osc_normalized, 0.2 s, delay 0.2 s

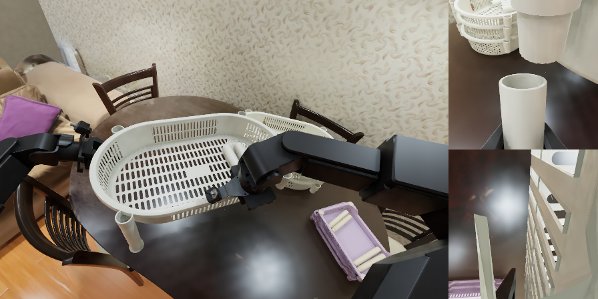R 353 -205 332, 16 -4 -99, 96 24 14, 12. L 559 144 271, 13 -93 -34, -99 -14 1, 26. Camera 103 -52 776, 67 -20 -71, -15 -98 14

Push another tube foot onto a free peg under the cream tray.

[0.001, -0.002, 0.004, 0.000, 0.000, 0.000, 1.00, 0.000, 0.000, 0.000, 0.000, 0.000, 0.000, 1.00]
